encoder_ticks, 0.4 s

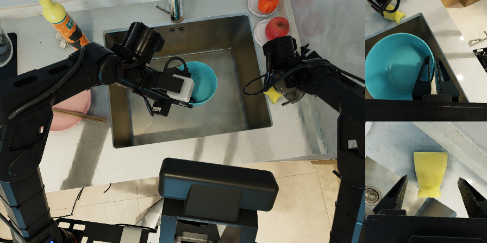R joints 22 122 -107 39 -32 58, 470 -235 48, 30 -33 -90, -68 -73 4, 80. L joints -30 109 -96 36 -36 71, 354 35 163, -11 -78 -61, -98 19 -8, 6. Camera 205 33 716, 18 2 -98, 12 -99 0
2299,3437,832,2496,1683,2712,80,1702,3284,953,2461,1640,2855,6

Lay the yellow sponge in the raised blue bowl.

2292,3452,844,2461,1676,2698,79,1702,3284,953,2461,1640,2855,0
